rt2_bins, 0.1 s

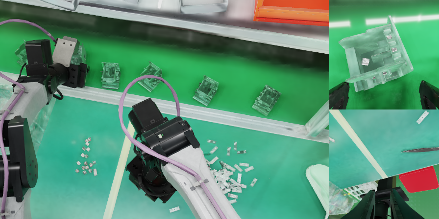R 261 52 171, -19 24 -95, -48 -87 -12, 15. L 603 344 26, 70 -10 -70, -11 -99 3, 73. Camera 101 -20 948, 41 8 -91, 19 -98 0

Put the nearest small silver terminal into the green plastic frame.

0 128 128 128 128 128 128 213 128 128 142 128 126 128 46
